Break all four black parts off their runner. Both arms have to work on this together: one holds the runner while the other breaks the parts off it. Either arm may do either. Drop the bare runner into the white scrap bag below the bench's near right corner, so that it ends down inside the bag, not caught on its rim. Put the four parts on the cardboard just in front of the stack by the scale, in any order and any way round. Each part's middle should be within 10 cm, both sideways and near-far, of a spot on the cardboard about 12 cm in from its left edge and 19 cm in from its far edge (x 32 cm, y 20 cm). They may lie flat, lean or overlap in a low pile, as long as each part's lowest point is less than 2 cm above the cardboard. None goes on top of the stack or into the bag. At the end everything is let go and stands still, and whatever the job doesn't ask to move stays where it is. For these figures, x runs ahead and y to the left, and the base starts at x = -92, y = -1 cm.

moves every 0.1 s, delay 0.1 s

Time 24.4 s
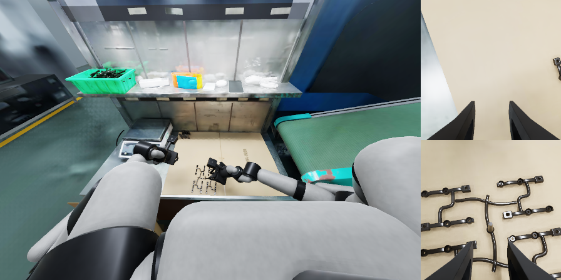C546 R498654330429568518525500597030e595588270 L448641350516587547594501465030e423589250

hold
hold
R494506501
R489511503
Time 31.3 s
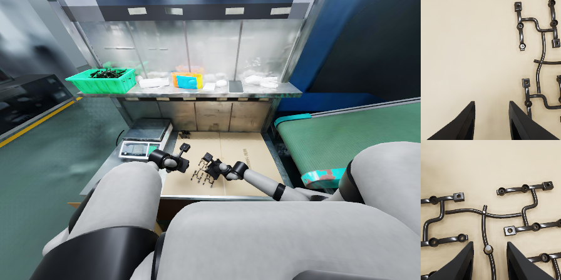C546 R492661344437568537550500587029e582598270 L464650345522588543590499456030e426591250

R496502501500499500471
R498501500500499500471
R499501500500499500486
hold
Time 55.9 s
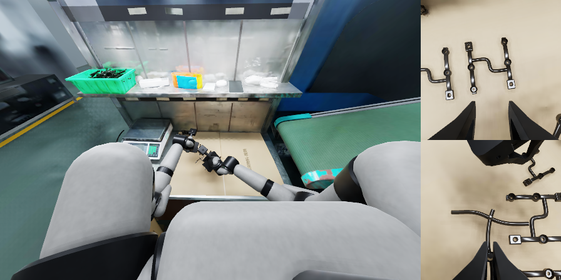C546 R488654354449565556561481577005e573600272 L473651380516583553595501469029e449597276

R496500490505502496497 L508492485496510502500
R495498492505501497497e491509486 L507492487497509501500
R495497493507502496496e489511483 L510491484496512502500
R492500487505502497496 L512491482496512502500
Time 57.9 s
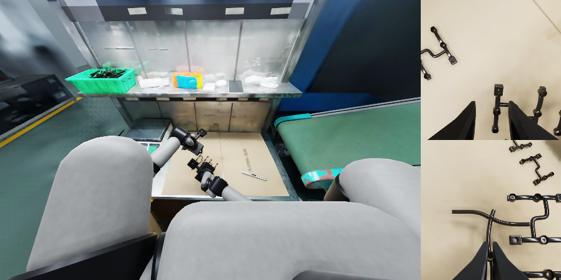C546 R483654344461560570562460568005e563609256 L483643366528589536578501438029e436586277

hold
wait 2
L503504501
L505508503500502500500
L506509505
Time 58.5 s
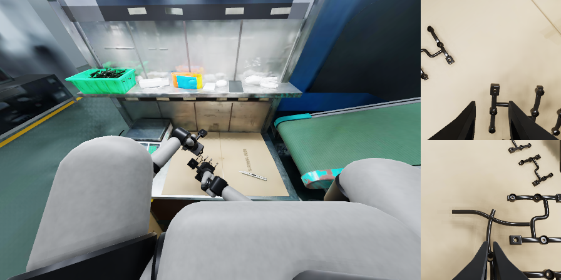C546 R483654344461560570562460568005e563609256 L484645366528589535577500436029e436586277

L504506507502502501500
L504504506
L504505505
L503506505501501500500
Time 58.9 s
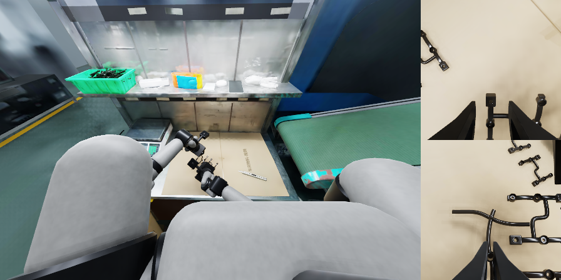C546 R483654344461559570562460568005e563609256 L485648367528589535576502435029e437586278

L504505505
L504502504501501500500
L502500503501501500471
L501499502501501500471
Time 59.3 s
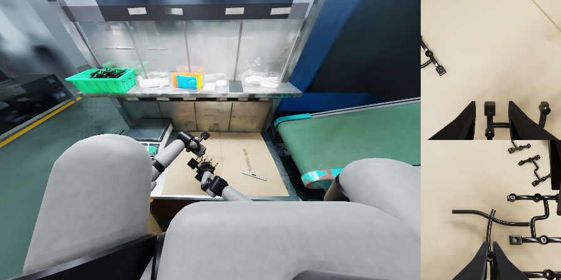C546 R483654344461559570562460568005e563609256 L487649368529589535575502434015e438586279

L499500502501500501486
L501500501500500500494
L501500501500500500494
L501500501500500500494
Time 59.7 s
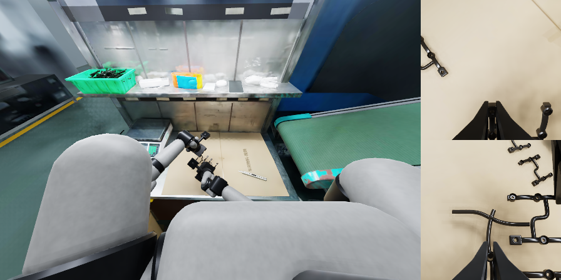C546 R483654344461560570562460568005e563609256 L486649368528589535575503434007e438586279

hold
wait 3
L501498499497502496494
L501497499494504493494
L500495498492506491494
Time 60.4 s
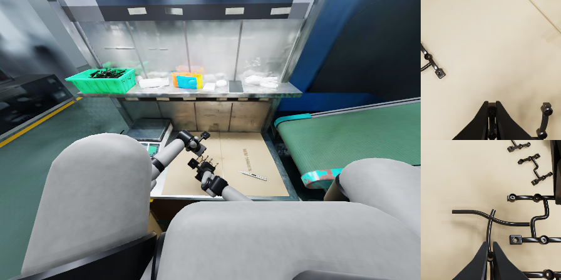C546 R483654344462560570562460568005e563609256 L487650368533589531573497432007e438584280

L500494497491506490494
L500493497492505491494
L499493497493504493494
L500491503499501499494
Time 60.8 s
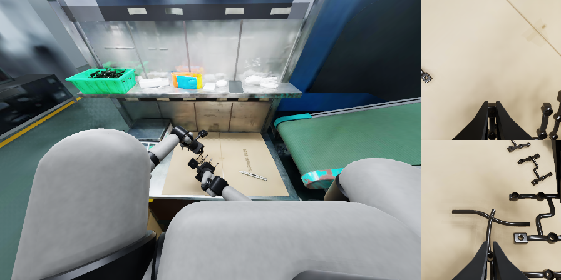C546 R483654344462560570562460568005e563609256 L488648367546587518566480428007e436580283

L499488510503498504494
L499491508503498503494
L501493505
L498497503
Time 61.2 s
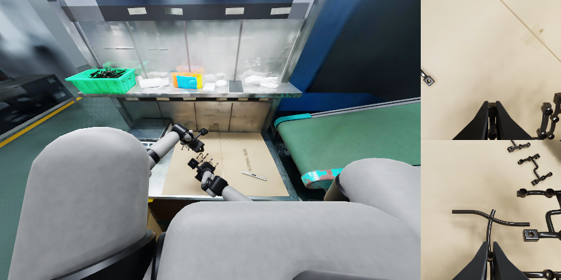C546 R483654344462560570562460568005e563609256 L488646369544588520567482428007e437579284

L497497502
L497497502
L497498502
L498498502
L499498501
L499498501
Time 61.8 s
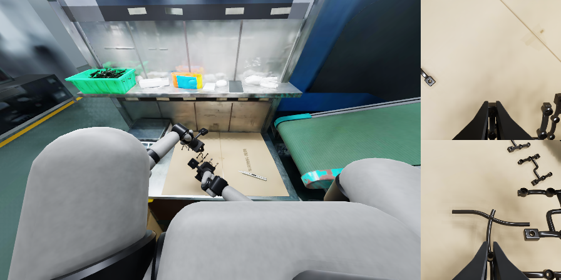C546 R483654344462560570562460568005e563609256 L487646369544588520567483428007e437579284

L499498501
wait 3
L485503505499492503494
L471507511499485505494
L480506508499489503494
L482512502497489502494
L475512506497485503494
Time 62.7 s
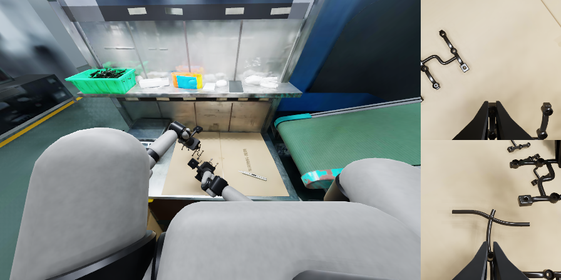C546 R483654344462560570562460568005e563609256 L478647374534590527580488441007e438581285

L479509506498488503494
L480509506498488503494
L476512508498485504494
L480510505498489503494
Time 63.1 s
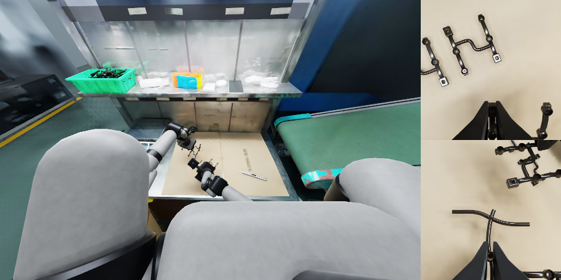C546 R483654344462560570562460568005e563609256 L467650379522592532591493459007e442583286

L480510504498489503494
L476510508498485503494
L479509506499488503494
L486509504499492502494
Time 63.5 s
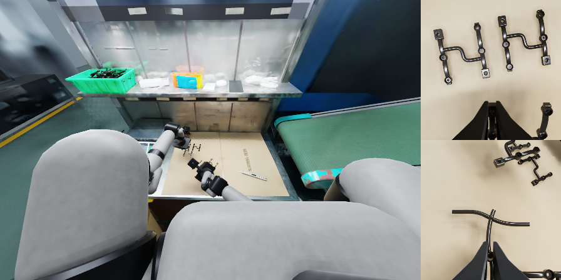C546 R483654344462560570562460568005e563609256 L456654380511594533597497475007e447584288

L486508506499492502494
L483508506499492503494
L489504506500494502494
L496504505
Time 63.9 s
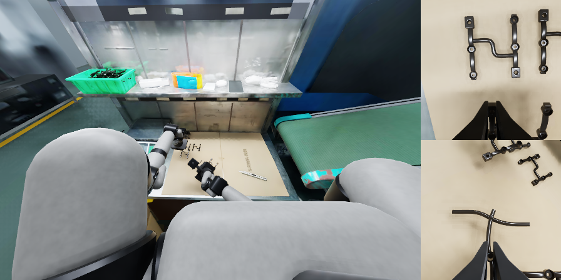C546 R483654344462560570562460568005e563609256 L451657382505595532599500486007e450584291

L496506505
L495507503500499500494
L498505502
L499504503
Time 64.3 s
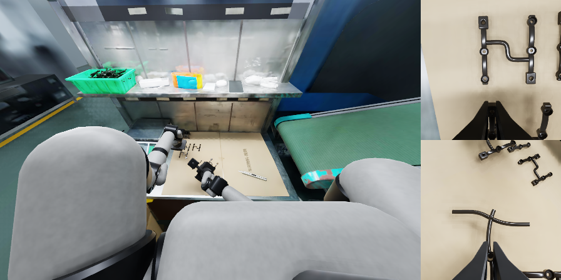C546 R483654344462560570562460568005e563609256 L448660383503595532599501487007e451582293

L498505503500499499494
L497506502
L501502503
L503500502501500498524
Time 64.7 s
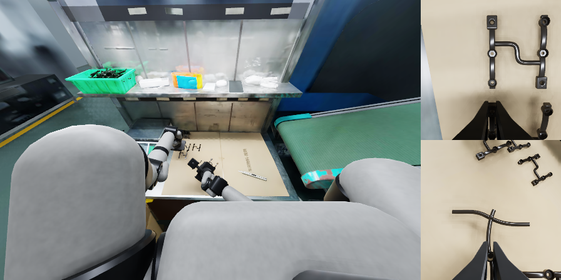C546 R483654344462560570562460568005e563609256 L447661384502595532599502488007e452581294

L502500501501500498524
L501501500500500499518
L502501500
L503500500
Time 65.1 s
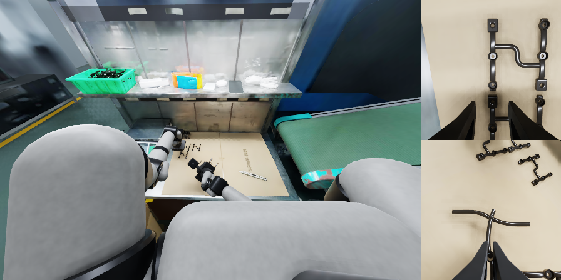C546 R483654344462560570562460568005e563609256 L447661384502595532599501489029e452581294

hold
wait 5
L506484496500502500500
L512468491500505500500
L518473485499508502500
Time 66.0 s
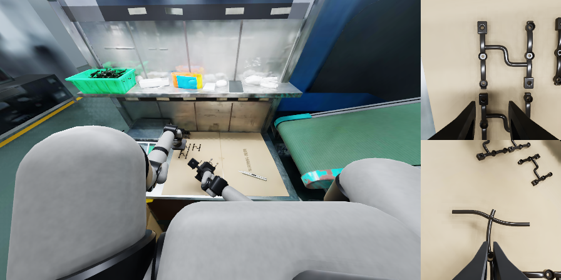C546 R483654344462560570562460568005e563609256 L451654383506594533599499485029e450583291

L522486482499510503500
L527495478498510502500
L528497477497510502500
L528494481498511503500
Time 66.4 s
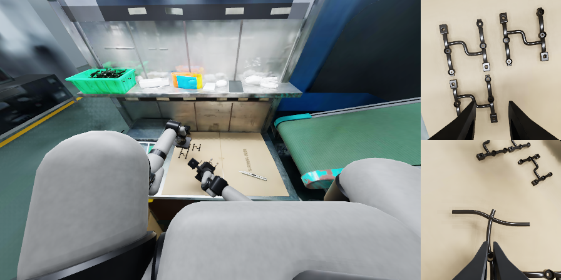C546 R483654344462560570562460568005e563609256 L461649377509595531596500472029e446586286

L531493482499512502500
L519495488499508502500
L519497485498508502500
L525494483498510502500
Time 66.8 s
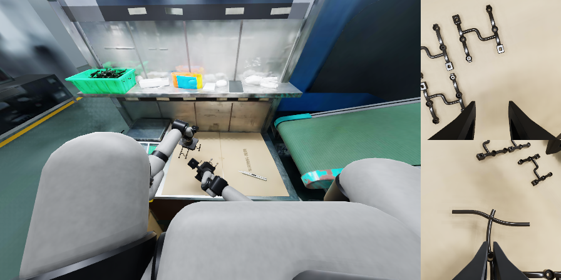C546 R483654344462560570562460568005e563609256 L471646372511595530591502459029e445586285

L534491482499512501500e493491501
L523495487499508501500e494491502
L516494489500507502500
L521492487501508503500
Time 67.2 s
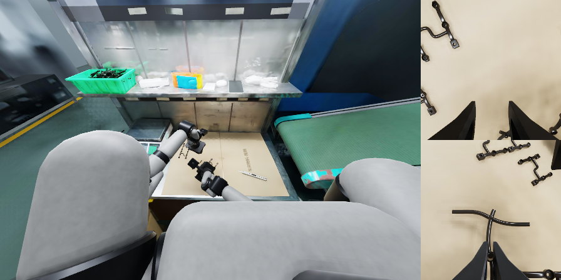C546 R483654344462560570562460568005e563609256 L482644367515595526585500448029e443585284

L530494482500510502500
L522497486500507502500
L515499487500505502500
L514500487500504502500e500497500
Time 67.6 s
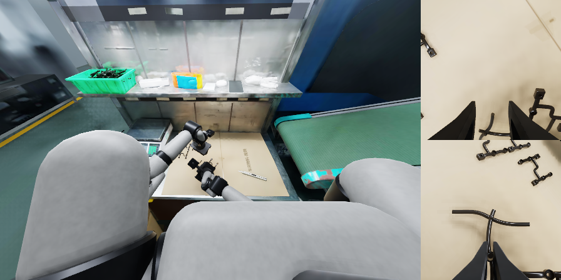C546 R483654344462560570562460568005e563609256 L491641362517595526580503440029e444585284

L516502485499504501500e500498500
L512501489499503501500
L506499494
L508499493501502501500
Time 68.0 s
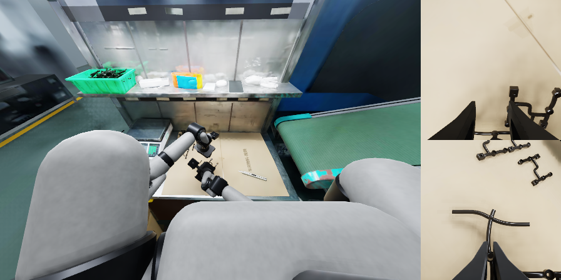C546 R483654344462560570562460568005e563609256 L496642358517595525577502437029e444585284

L508500492
L506501492499502502500
L506502492499502502500e501498501
L508501493500503501500
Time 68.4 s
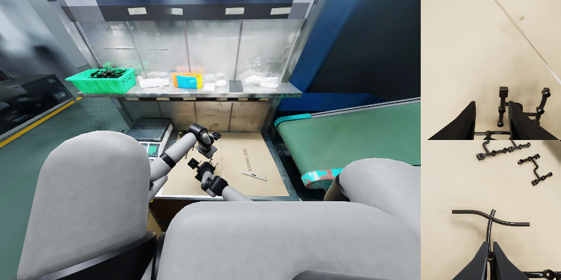C546 R483654344462560570562460568005e563609256 L499642355518596524576502435029e445586284

L505500496
hold
hold
hold
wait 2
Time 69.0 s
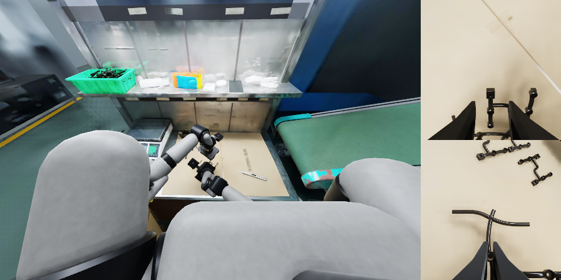C546 R483654344462560570562460568005e563609256 L501642354518596523575502434029e445586284

hold
hold
L500506501
L500511502
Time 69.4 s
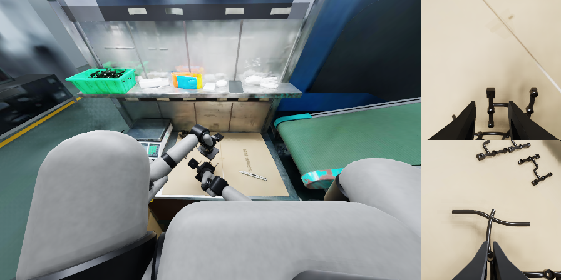C546 R483654344462560570562460568005e563609256 L501643355518595524575503433029e445586284

L500512502
L502506500
L502505501
L503506501
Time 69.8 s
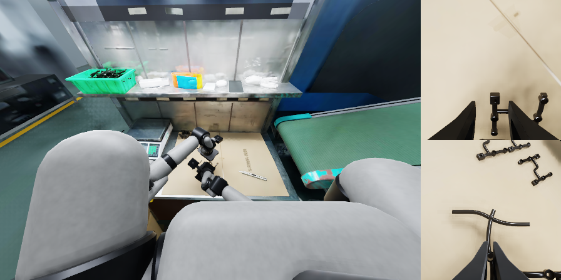C546 R483654344462560570562460568005e563609256 L500647355517596524575504434029e445586284

L503507500
L504506501
L504506501
L504505501499501500500
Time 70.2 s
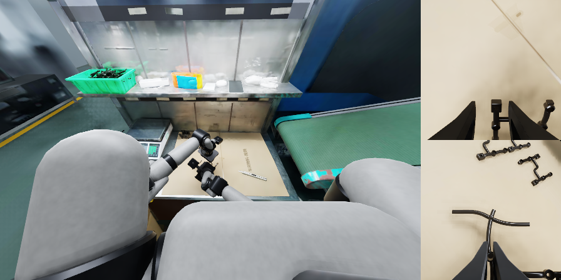C546 R483654344462560570562460568005e563609256 L500650356517596524575504434029e446586285

L504502500499501500471
L504499500499500499471
L503499500499500499486
L501499500500500499494
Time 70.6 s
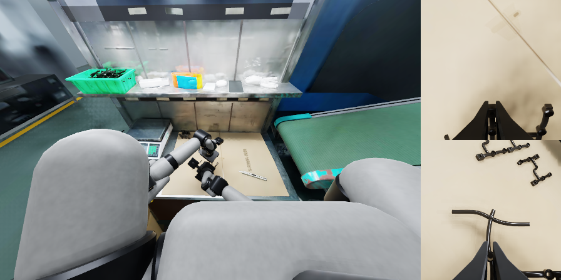C546 R483654344462559571562460567005e563609256 L501651356517596523574503433007e446585285

L500499500500500499494
L500499501500500499494
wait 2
L501498500
hold
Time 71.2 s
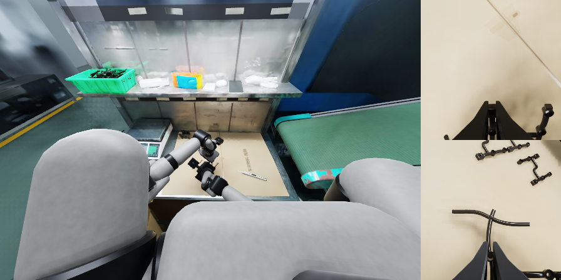C546 R484654344462560571562460567005e563609256 L501651356517596523574502433007e446584286

hold
L500499500497502497494
L500498499494504494494
L500495500492505492494
L500494499491506491494
L500492498493505492494
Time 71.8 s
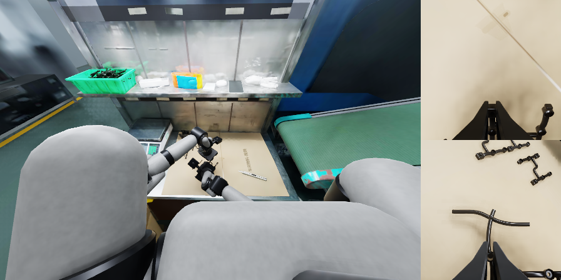C546 R484654344462560571562460567005e563609256 L501650355529595511569487429007e443579288

L499491498494504493494
L500491503498501499494e499487507
L500490508502498504494
L501493506502499504494
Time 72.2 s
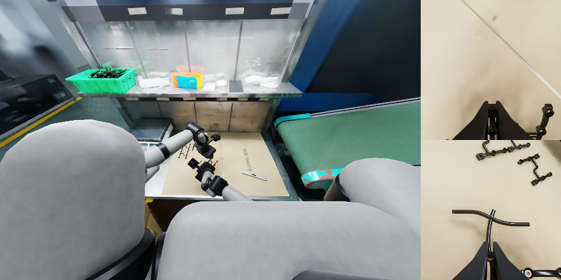C546 R483654344462560570562460568005e563609256 L501647357533594509567483428007e442574290

L503497500
hold
L498500498
L499500497
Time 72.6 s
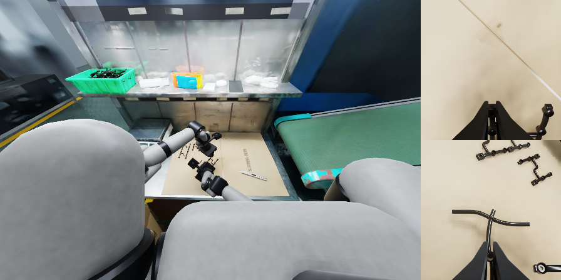C546 R483654344462560570562460568005e563609256 L502646358532594509567484428007e442574291

L499500498
hold
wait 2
L495497513504494504494
L490493526508489509494
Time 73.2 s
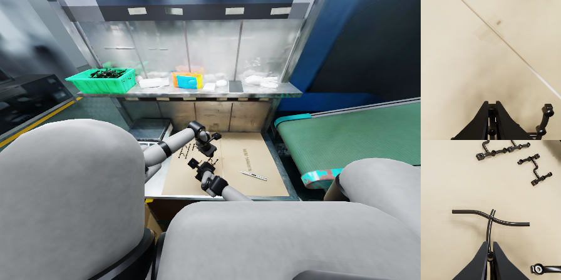C546 R483654344462560570562460568005e563609256 L500646359528595511570488429007e444575292

L488493531507486508494
L486497528506486507494
L478504522503485504494
L473509517501484502494e509508500
